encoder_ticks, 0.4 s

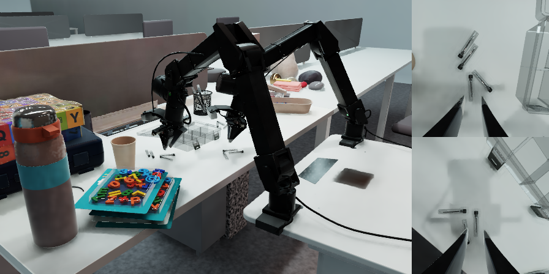R joints 50 121 94 -48 2 2, 305 47 50, 17 19 -97, 73 -69 -1, 22. L joints -12 113 85 -45 -3 -13, 427 219 48, 27 0 -96, 4 -100 1, 23. Camera -282 964 465, 56 -75 -36, -80 -60 0
2615,3426,3114,1505,2071,2073,22,1913,3335,3016,1540,2010,1896,23

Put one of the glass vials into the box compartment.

2615,3430,3116,1501,2073,2073,22,1915,3337,3015,1541,2004,1899,22
